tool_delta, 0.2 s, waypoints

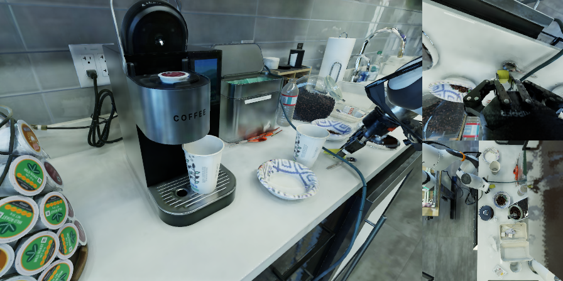R 438 354 564, -32 91 28, -64 0 -77, 30. Camera 373, 1 49 87, 100 -2 0

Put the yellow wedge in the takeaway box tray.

R471493436500500501471
